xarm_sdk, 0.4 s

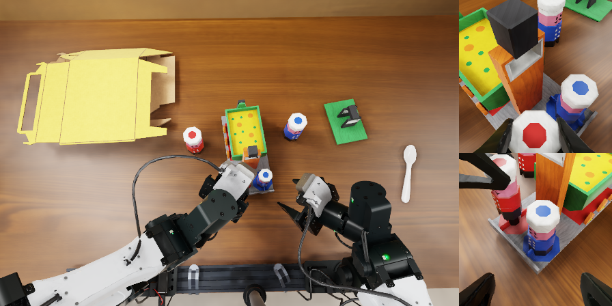R 182 -115 102, 51 67 -54, 79 -61 0, 64. L 218 -2 118, 67 -51 -54, -62 -79 -3, 31. Camera 61 29 791, 31 -1 -95, -2 -100 0
right.set_servo_cartesian([182.1, -115.1, 102.4, -179.9, -57.3, 52.4])
right.set_gripper_position(569)
left.set_servo_cartesian([218.5, -2.4, 117.7, -177.1, -57.4, -40.5])
left.set_gripper_position(276)

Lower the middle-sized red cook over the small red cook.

right.set_gripper_position(570)
left.set_servo_cartesian([218.1, -2.9, 115.6, -177.8, -57.2, -39.7])
left.set_gripper_position(181)
